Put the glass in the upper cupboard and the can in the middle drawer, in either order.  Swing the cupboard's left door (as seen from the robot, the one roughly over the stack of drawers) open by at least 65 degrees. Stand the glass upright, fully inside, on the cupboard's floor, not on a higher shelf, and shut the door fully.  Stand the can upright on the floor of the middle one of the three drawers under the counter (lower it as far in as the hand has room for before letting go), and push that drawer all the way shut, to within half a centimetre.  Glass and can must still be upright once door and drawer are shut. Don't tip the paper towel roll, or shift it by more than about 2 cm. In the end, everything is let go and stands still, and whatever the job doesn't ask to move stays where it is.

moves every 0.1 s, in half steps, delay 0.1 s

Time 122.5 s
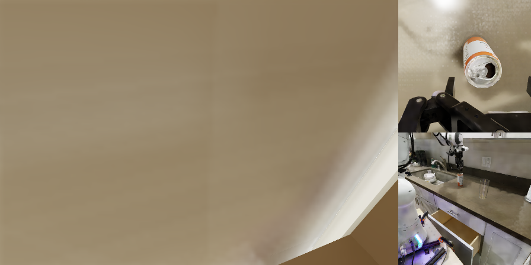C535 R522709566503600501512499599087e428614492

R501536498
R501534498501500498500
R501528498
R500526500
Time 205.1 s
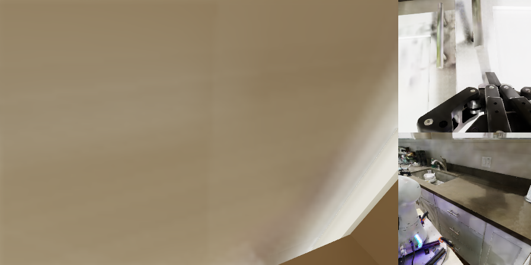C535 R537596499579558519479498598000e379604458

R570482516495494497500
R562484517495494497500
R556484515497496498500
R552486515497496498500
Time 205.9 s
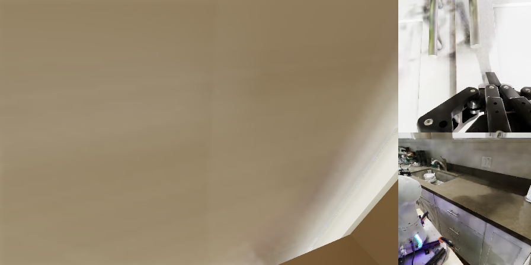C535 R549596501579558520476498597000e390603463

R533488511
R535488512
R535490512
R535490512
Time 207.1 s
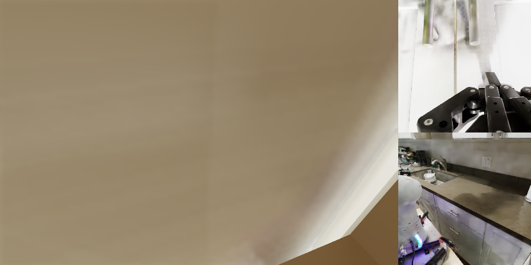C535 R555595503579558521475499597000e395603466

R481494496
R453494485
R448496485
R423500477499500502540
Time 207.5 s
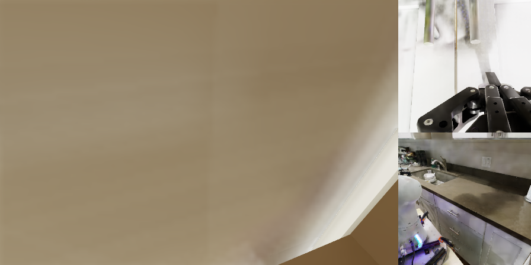C535 R554594502579557521475499597000e394603465

R408508475499500502540
R402514473498500503540
R406518474498502503540
R422520478498502503540
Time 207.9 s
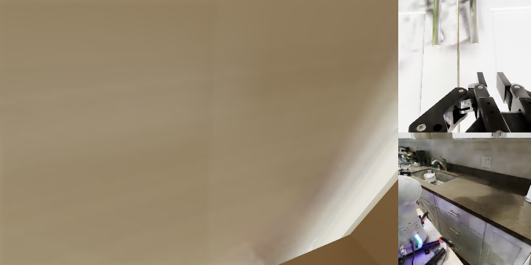C535 R545591499580556523473499596025e387603461

R434520481498504503540
R444522485495504504540
R450522486495506504539
R454520486495506504530
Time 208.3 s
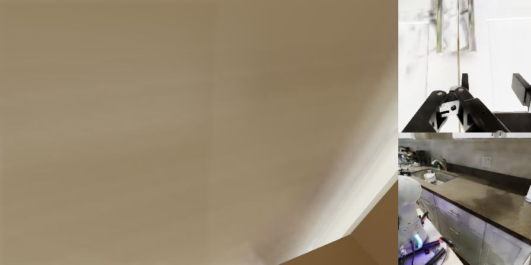C535 R538592497579556524472499596062e380604457

R457518486496506502521
R460516485496504502512
R460516485496504502500
R461516483496506502500
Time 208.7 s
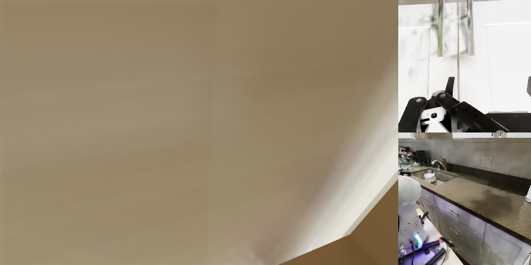C535 R534592497579556524472498596088e377605455

R466516486495506504500
R471516490495506504500
R477514491495506504500
R482514491496506502500
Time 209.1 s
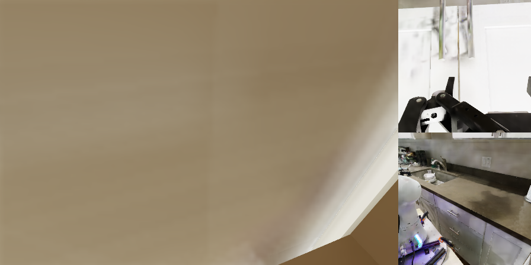C535 R532592496579556524472498596088e375606454

R482514491496506502500
R483514490496506502500
R484512492496504502500
R487508494
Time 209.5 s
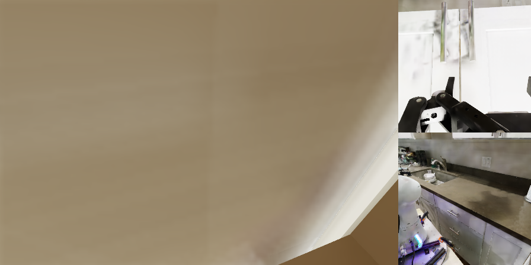C535 R531593495579557522474499596088e374606454

R492504498
hold
hold
R504500500
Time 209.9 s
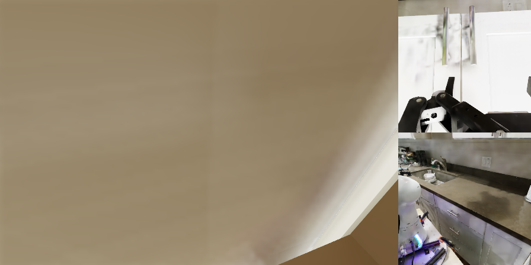C535 R529594495579558521474500597088e373606454

R504498500
R504498500
R504498500
R504498500
R504498500
R504498500
R504498500
R504498500
R504498500
R504496500
R503496499
R503496499
R503496499
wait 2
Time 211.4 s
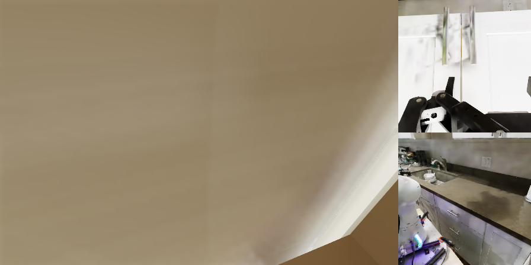C535 R530594495579558521475500597088e373606454

hold
hold
hold
hold
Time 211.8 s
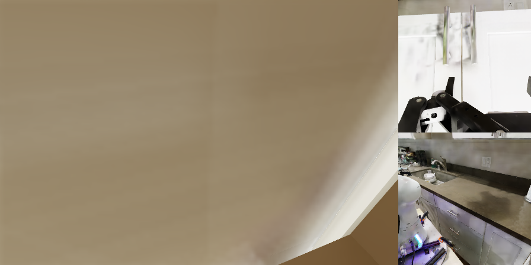C535 R530594495579558521475500597088e373606454

hold
hold
hold
hold
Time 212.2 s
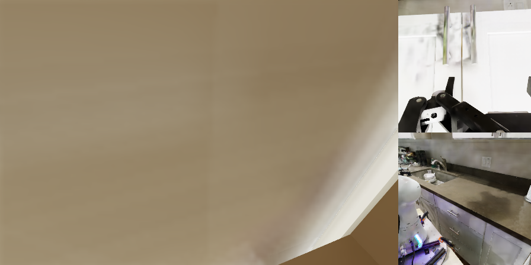C535 R530594495579558521475500597088e373606454

hold
hold
hold
hold
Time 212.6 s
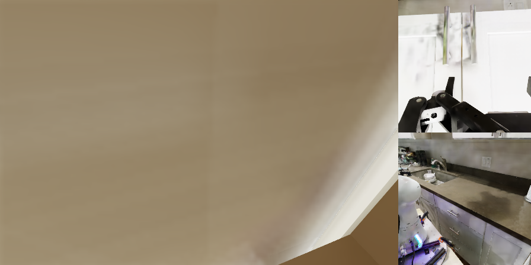C535 R530594495579558521475500597088e373606454

done
